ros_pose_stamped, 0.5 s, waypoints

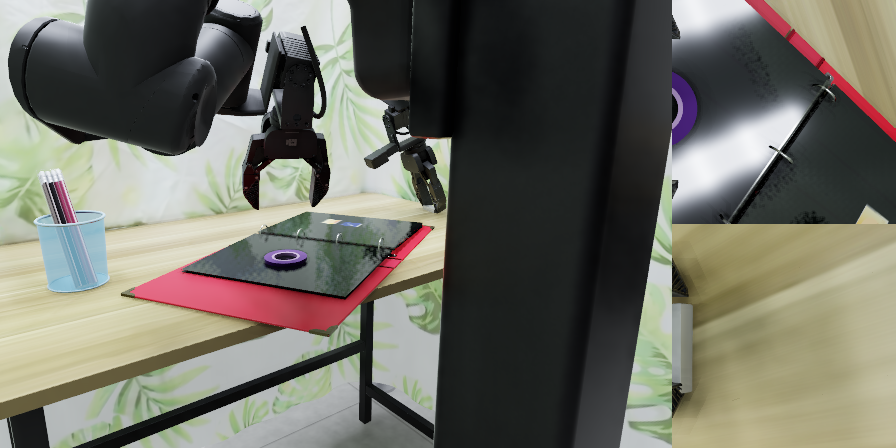R 345 -445 12, -10 -38 -92, 96 -27 1, 53. L 196 75 105, 44 -18 -88, -39 -92 0, 86. Camera -480 479 269, 78 -58 -24, -60 -80 0
right_pose: {position: {x: 0.3450, y: -0.4451, z: 0.0122}, orientation: {x: 0.782, y: 0.591, z: -0.156, w: 0.122}}
right_gripper: {position: 0.0533}
left_pose: {position: {x: 0.1962, y: 0.0752, z: 0.1050}, orientation: {x: 0.950, y: -0.194, z: 0.239, w: 0.047}}
left_gripper: {position: 0.0858}

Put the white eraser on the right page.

right_pose: {position: {x: 0.3610, y: -0.4071, z: 0.0622}, orientation: {x: 0.779, y: 0.596, z: -0.156, w: 0.114}}
right_gripper: {position: 0.0429}
left_pose: {position: {x: 0.1963, y: 0.0756, z: 0.1044}, orientation: {x: 0.950, y: -0.194, z: 0.238, w: 0.050}}
left_gripper: {position: 0.0859}
